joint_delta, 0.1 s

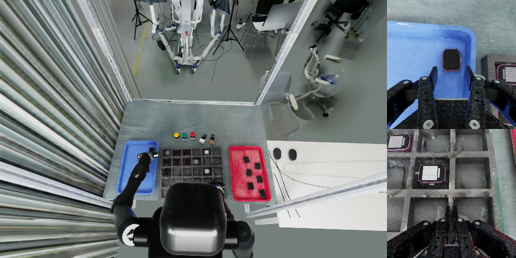R joints 15 -7 25 -118 88 23 63, 294 -153 41, 57 4 -82, 6 -100 0, 7. L joints -20 25 -26 -85 -57 28 -57, 472 289 65, 57 8 -82, 13 -99 -1, 49. Camera 11 -18 1283, 48 1 -88, 4 -100 1

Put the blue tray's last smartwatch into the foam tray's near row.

R500500500500500500500493 L496499503509505494504500
